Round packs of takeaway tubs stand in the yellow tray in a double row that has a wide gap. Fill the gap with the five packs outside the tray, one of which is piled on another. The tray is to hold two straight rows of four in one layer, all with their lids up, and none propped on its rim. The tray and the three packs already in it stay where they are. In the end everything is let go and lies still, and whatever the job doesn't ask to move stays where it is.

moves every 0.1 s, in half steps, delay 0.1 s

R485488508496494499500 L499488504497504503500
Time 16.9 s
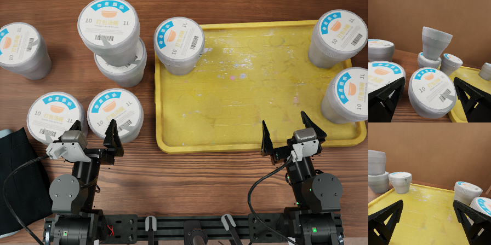C572 R556675310480502598597489520094 L446677308509507599596474494094

R470476515490488499500 L498476509493508505500
R450458525489480498500 L498458514490514507500
R442422531494476497500 L505426518496522510500
R438410535497474497500 L509412522499532513500
R435414538497474497500 L511414524496538516500
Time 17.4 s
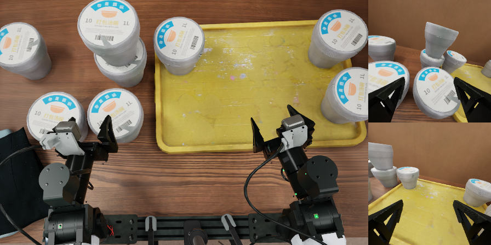C572 R548676314469516594594492532094 L442676311510518598597475495094

R431418540500472497500 L512418525496542516500
R425418540501470499500 L515418528498546517500
R425418540503468497500 L512422528501546517500
R424416539503468497500 L510424531502546518500
R424416539503468497500 L506424532505544518500
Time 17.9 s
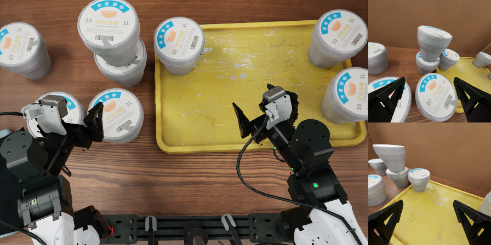C572 R536668322455526585587493548094 L441666317527530591595478479094

R422420537501468496500 L501422534506542520500
R422420537501468496500 L497424536509538519500
R422418537503468497500 L495424538511536521500
R421416539504468498500 L492428541512536519500
R421422539503468497500 L488428543514534521500
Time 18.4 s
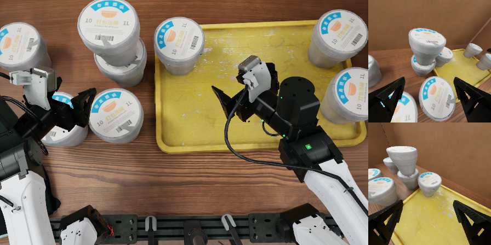C572 R522660331442536573577495564094 L439658324544539581590480461094

R419428537503468497500 L485432546514534521500
R418430539504468496500 L485436549515534522500
R415436539504466496500 L485444552515536522500
R415440539504466496500 L487450553515538522500
R415446539504464496500 L488458554516540521500
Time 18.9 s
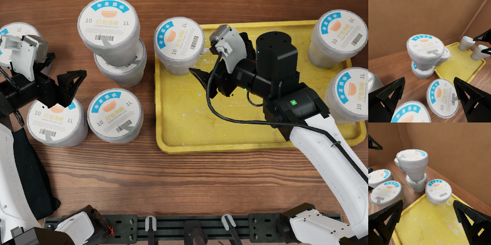C572 R508654340432544559564497576094 L436651333556547569582484445094

R412450539506464497500 L490464556519540520500
R411456538506464497500 L494470554519540520500
R410464536504462496500 L497476554518542519500
R412470536506464497500 L501484552519542518500
R418472533507466498500 L502492551520538516500
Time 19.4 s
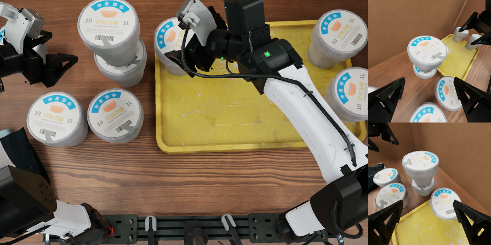C572 R493652349425552542548499588094 L434649342565554554569487429094

R436474522508472500500 L503492538520530513500
R444476516510474501500 L504492531519524512500
R450478513509478502500 L504494525516520509500
R452480513509480502500 L505500524513518507500
R456484509506482503500 L504504522510514504500
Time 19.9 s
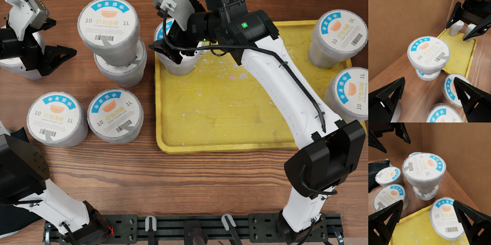C572 R483653355422555531536499593094 L433650347569556546557495418094

R465482506507484504500 L504500520509512502500
R469482504507486504500 L505498515509510502500
R472486501507488504500 L506498514509508502500
R470488503507490504500 L506500514507506501500
R469492501506490503500 L506502514506506500500
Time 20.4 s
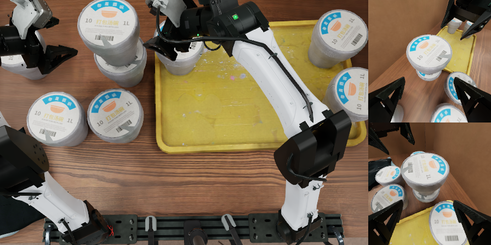C572 R480655356422556527532499595094 L434652349570557543553497415094

R470490503504490504500 L506504514506506500500
R477486501506492505500 L505504513504504498500
R482482499506492505500 L505500513504504498500
R483480498506492505500 L503500511
R483478498506492505500 L503500511
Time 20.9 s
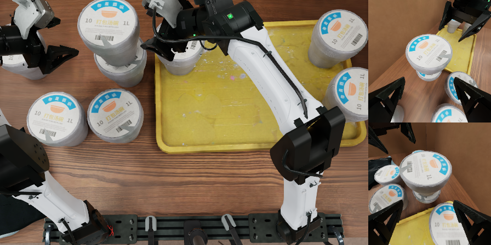C572 R478656357422557525530499595094 L434653349571557542553498415094

R483480498506494505500 L503498511
R483480498506494505500 L505496510
R486484498504494504500 L505492507
R489486500504496504500 L503490503
R494492500 L503492503
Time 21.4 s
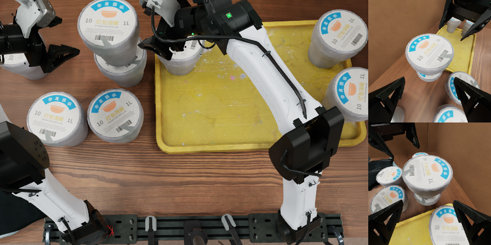C572 R476654357420555525528498596094 L434653350571557542551498414094

L501496501
hold
hold
hold
hold
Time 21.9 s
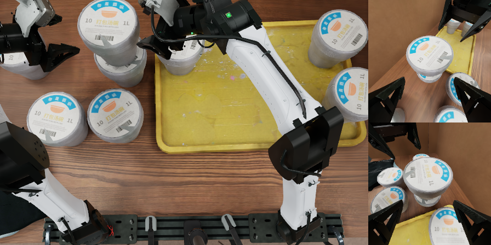C572 R476654357419554524527497596094 L435652351572556542551499414094

R494530500 L504528501
R487558499 L511554502
R484594494493500496500 L522574496493500499500
R486604492490502493500 L531566490493498499500
R484576496491502495500 L531536490
R486564501490504493500 L529516489494496500500
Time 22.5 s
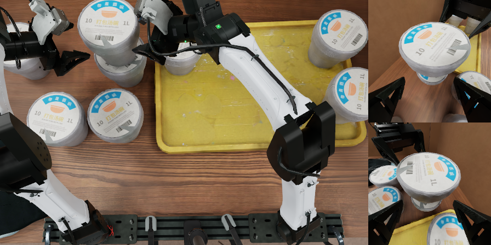C572 R471662358417551525525493597094 L437666355572555542549501413094

R485550505490506493500 L527500492494496500500
R483538506491506495500 L527496495494494500500
R476524500493506496500 L532492492494496500500
R467508494496502499500 L539488487496498499500
R465496484 L536486484
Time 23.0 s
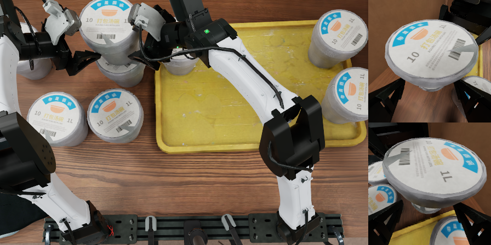C572 R468669358419554524526495597094 L442668356573554542549501413094

R461494475494494503500 L535486483497500497500
R463494469495490506500 L535484480497502494500
R465494468495488506500 L535484480497504494500
R466480466496488507500 L535466483503506494500
R467466465498488509500 L533450484505506494500
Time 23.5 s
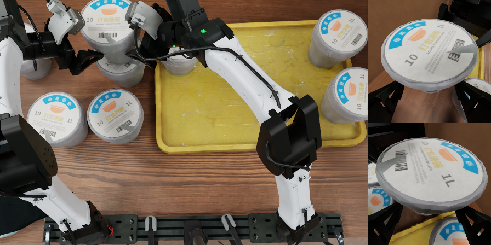C572 R467670360420554527528495596094 L443669357571556543551500414094

R475446469499488507500 L535432486505506494500
R482426470499488507500 L535414489507506495500
R493402472505490510500 L544400491511508497500
R505390474508490512500 L551398492513508495500
R504408472506490511500 L551420489511508494500
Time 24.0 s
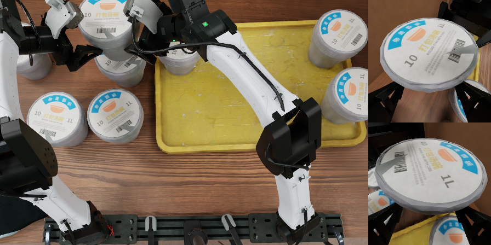C572 R468663359421556526529496596094 L444662356571557542551499414094

R503418470508488512500 L546434488510508493500
R497424465508486512500 L542444484510506493500
R498422463509486514500 L540442486510508493500
R496420463512486514500 L539444484511508494500
R493422463512486514500 L535444486511508494500
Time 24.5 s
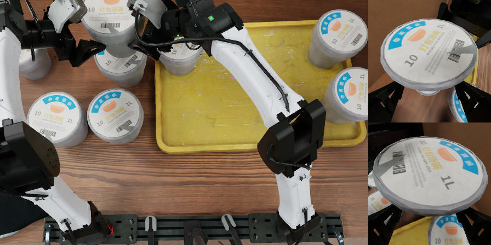C572 R470660360422557527531497595094 L447659357571557541551498414094

R493424463510486512500 L533446484511508494500
R491424462510486512500 L533446484511508494500
R491424462512486514500 L533448484512508492500
R490424464512486514500 L533448484512508492500
R491430465509486514500 L532452486511508494500
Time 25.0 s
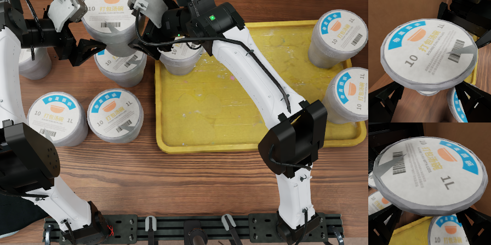C572 R471658359422556528531496595094 L447657356571557541551499414094

R487450469506486511500 L526462489510506493500
R482472472500486508500 L524476492504506493500
R481480474500488508500 L521482492504506493500
R481482474499488507500 L521482492504506493500
R481484474499488507500 L521482492504506493500
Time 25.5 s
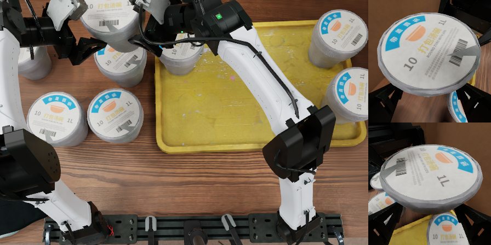C572 R472653359420553529530493595094 L448654356571556542551501414094

R481484474499488507500 L521482492504506493500
R497490465495486506500 L546486488502510491500
R512498454490484505500 L572488484498512490500
R536504455489486503500 L594492481497516492500
R546514453487486502500 L602498477494516492500
R549524455486488501500 L605504477494516492500
R549530455486488501500 L605508477494516492500
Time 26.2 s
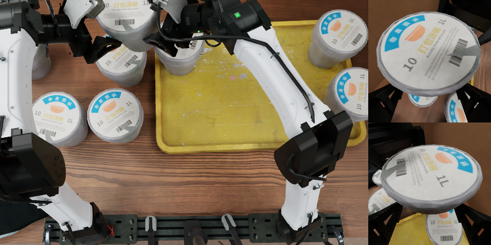C572 R482652358422555530533495594094 L459654356573557539547501412094

R551526457486490501500 L607506484493518493500
R552516458489490500500 L607498493494518495500
R552508461492492500500 L609496497497518494500
R554504465492494500500 L612496502498520493500
R551506465492494500500 L613500501497520492500
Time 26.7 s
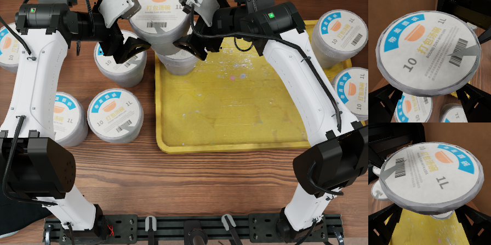C572 R499653356426559532538498592094 L476655355574559533541499409094

R550510467490494502500 L612504500495520493500
R550510467490492502500 L612504497495518493500
R550510467492492503500 L613502495497518492500
R548510468492492506500 L613504492498518493500
R547514467492492506500 L611508491498518493500
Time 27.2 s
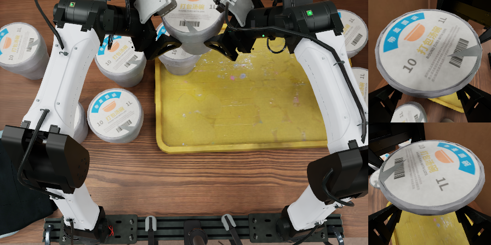C572 R517652355432563536545498589094 L494655356576559527535498406094

R547520470492490506500 L611514491497518494500
R546524471492490509500 L613520490497518494500
R544532473492492509500 L611528491497518494500
R541538473492492509500 L610534490498518493500
R539548476492494506500 L604544490498518493500
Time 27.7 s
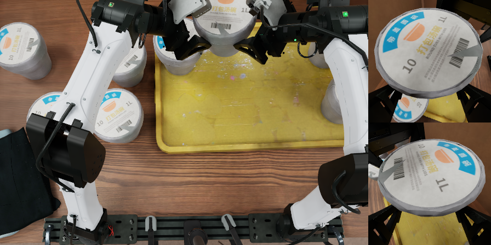C572 R534655354436566540550497586094 L511658357577559523530498404094

R533556479492494503500 L600550489497518494500
R525570482487494502500 L590558488496518496500
R519580488486494501500 L583562489497518497500
R507572490486492503500 L570550489498518496500
R505582491483494504500 L570550489501518496500
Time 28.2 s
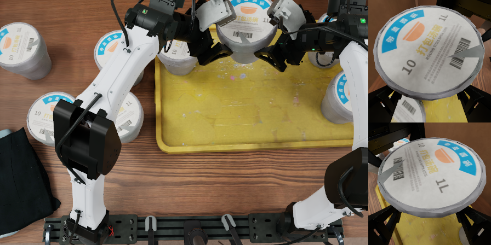C572 R547663354442570541555497584094 L524668358578559518525497403094

R508596494480494504500 L573550491503518494500
R501590493479494505500 L566542487501516496500
R507598490476494502500 L572548484501518496500
R511596491479496499500 L579546485503518494500
R522602491479498499500 L591552486504520493500
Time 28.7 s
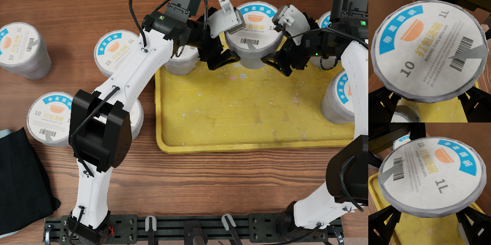C572 R553672355446575540557497582094 L531678359578560516522497403094

R524608489477498498500 L591558483501520493500
R507590487480496504500 L576538480501518493500
R501582487482494505500 L568532479503518494500
R497576489483494506500 L567522480504518493500
R500578489483494506500 L570522480505518491500
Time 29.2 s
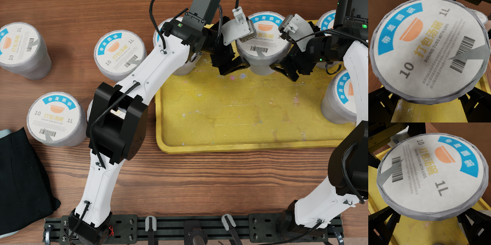C572 R561682356453580538559497580094 L539689361578561513519496402094

R495576485483494506500 L563520476504518493500
R489574482483494509500 L557518474504518493500
R484568482485494511500 L554512474505516491500
R482566484485494511500 L553510475505516491500
R481566480485494511500 L551512471502516491500
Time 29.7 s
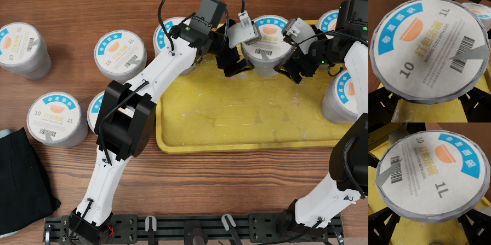C572 R565687356455581537560496580094 L543694362578561513519497402094

R479568478482494511500 L550516470501518493500
R479568478482494511500 L551516468500518492500
R481566480482492511500 L551512471502516491500
R478558480485492511500 L550506470502516491500
R475552480486492512500 L547498470502516491500
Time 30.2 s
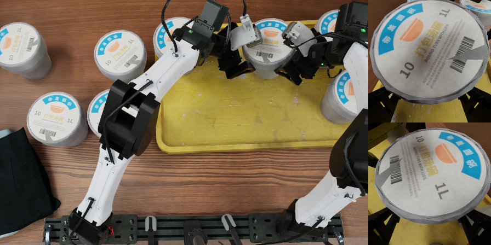C572 R567691356456582536560497580094 L544697362578561512518497402094

R472548480486492512500 L543496469502516491500
R472546480486492512500 L541496470502516491500
R471546479486492512500 L543496469502516491500
R469546480486492512500 L543496469502516491500
R471546479486494512500 L543496469502516491500
R471546479486494512500 L541496470502516491500
R471546479485492513500 L543496469502516491500
R471546479485492513500 L543496469501516490500
R471546479485492513500 L543496469501516490500
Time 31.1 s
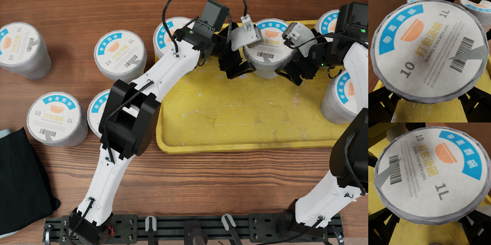C572 R567692357457582536560496580094 L544698362578561513518497402094

R467548480485492519500 L542526460497516494500
R464552480485490525500 L540554450494516500500
R465562482483490528500 L542562449494516500500
R467566483481490529500 L542566449494516500500
R467560483483490528500 L542560449496518499500
R468550484486492527500 L542550452497518497500
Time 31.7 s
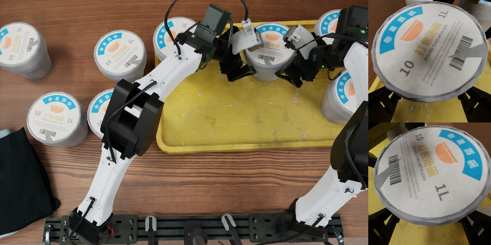C572 R569696356454582534560501580094 L546701362578562514518498402094

R480548484485494519500 L517552464496512502500
R491550483484496512500 L493558478493506507500
R502548483485498508500 L477556481495504509500
R512544481485500505500 L461552489493500510500
R518524481487500505500 L458540489495496506500
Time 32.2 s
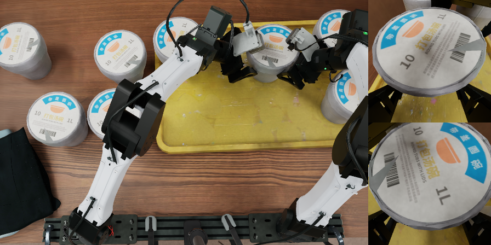C572 R570699356451581532560504580094 L546703361578561513517500401094

R523504481492502503500 L456520498499490501500
R528476485496504502500 L453506503503478497500
R528454485499504499500 L452494505505470494500
R531432487501506496500 L459502500502462491500
R532422489503506494500 L464514497498456493500
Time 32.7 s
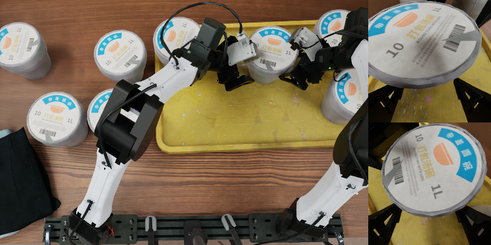C572 R570694354449581529557507582094 L545704357582554517519503402094

R529444492503506494500 L467528500493462499500
R529460492500506494500 L472538501490460499480
R529472486494508495500 L471534511494456497480
R532480486494508495500 L468530511493458499491
R532494489494508495500 L472534510494458500480
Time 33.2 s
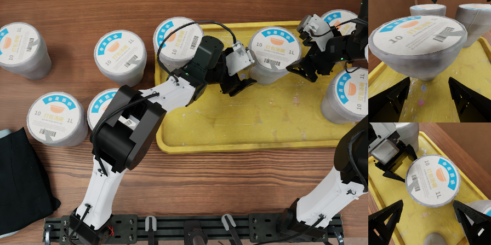C572 R571681354449580532556503583094 L546705354584546530532502405075

R531506490491510495500 L471532517496458499480
R529512489491510495500 L472534518497460500490
R529516489491510495500 L471538517496464502500
R529518489490510496500 L467538518494468503500
R528520488488510495500 L467542518494468503500
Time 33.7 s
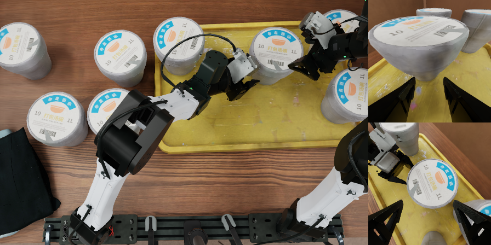C572 R571679354449579533556502583094 L548706352582540540544500410055

R524522489488508495500 L468544520497464503500
R517522494490506496500 L472550518497462503500
R514520494491506498500 L471556517496462504500
R513520495491504498500 L464560518493468507500
R511520494491504498500 L456566522491472510500
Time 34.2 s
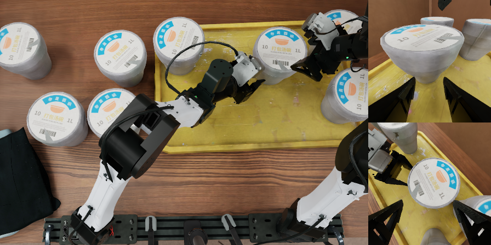C572 R573679353450580532558503582094 L551704352581534549552500414054

R513520495491504498500 L451568523491476510500
R513520495491506498500 L451568523492476512500
R511518497493504499500 L453568522491478513500
R508518497493504499500 L458560519492480512500
R503516497494502500500 L470536518496486507500
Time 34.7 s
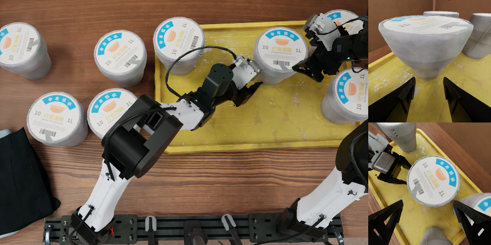C572 R574680353452581532558503581094 L549709351577537551556499417054

R500514497 L478514518499490504500
R499512499 L485502516501494501500
R499510499 L492498509
R499506499
R499504499
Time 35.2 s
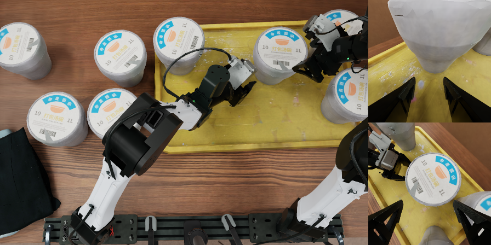C572 R575681353452582531559504581094 L546713354573540555560500420054

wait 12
L512500490500484500500
L523500481500470500500
L539500476499456499500
L551496474500448497500
L548494495501448496500
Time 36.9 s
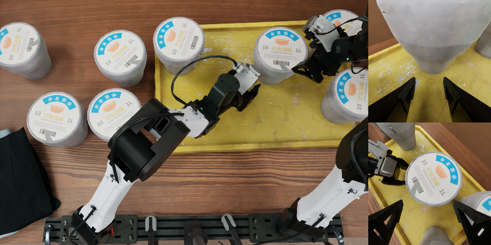C572 R574682352452582531559505580094 L550713350566540564569501428054

L541490524504450496500
L533484550504462496500
L527480563504474493500
L520480549504484493500
L519482542503490494500
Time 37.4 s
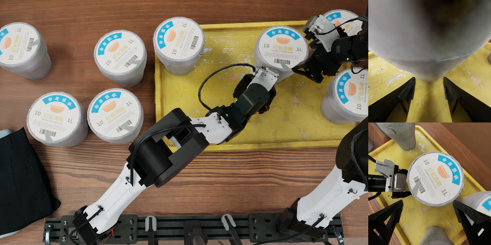C572 R574682352452582531559505580094 L558715353551540576583502444054

L517484540501494496500
L517484540501496496500
L513486531501496496500
L512486528503496494500
L514486526
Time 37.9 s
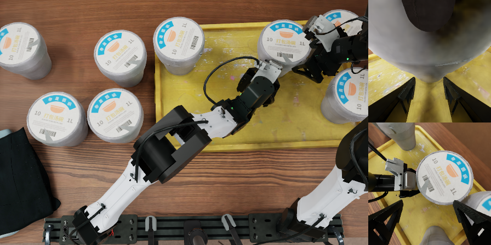C572 R574682352452582531559505580094 L560714358549540577584502445054

L514486529
L512484528
L512484528
L514484526
L512486522
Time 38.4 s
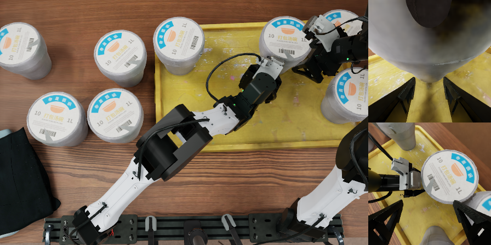C572 R574682352452582531559505580094 L562715361549540578584501446054

L509486517
L506484514
L506484514
L508486512
L508484512
L506486511
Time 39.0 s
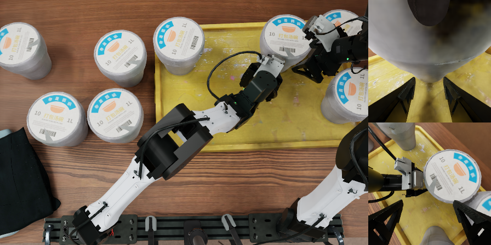C572 R574682352452582531559505580094 L563715362549540578584501446054

L505486507
L503488506
L503490503
L503492503
L501494501
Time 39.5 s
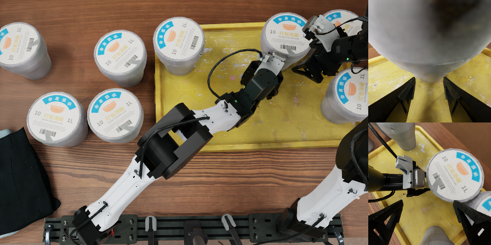C572 R574682352452582531559505580094 L563713363549539578585500447054

hold
hold
hold
L489494479501502501539
L477488460501502501539
L464476445497500503518
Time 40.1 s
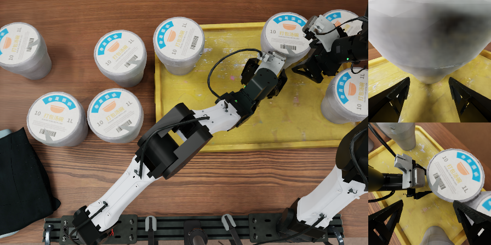C572 R574682352452582531559505580094 L563713363549538578585500447084

L462446438
L459412438500494500500
L453402435499492499500
L445420433494490503500
L436442436489490506500
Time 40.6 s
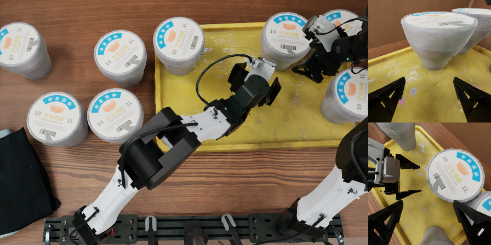C572 R574682352452582531559505580094 L553705354546542578586500449093

L430458443486486509500
L427462446486486509500
L424458449486484509500
L422458452485484508500
L420456457483482506500
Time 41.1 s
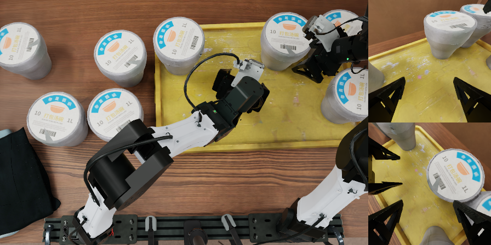C572 R574682352452582531559505580094 L539698345536554576590502456093

L419458458483482506500
L415460465485482505500
L411462470485480505500
L410466477485482505500
L413466480485482505500
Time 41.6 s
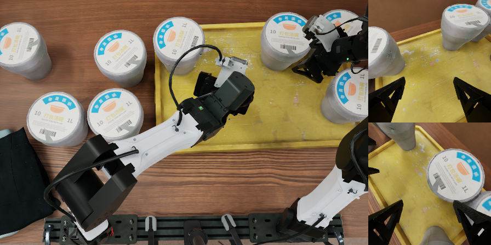C572 R574682352452582531559505580094 L525690339524566571594503465093

L413464485486484503500
L416458488489488500500
L420450492491490498500
L422448493491492498500
L425454496493494499500
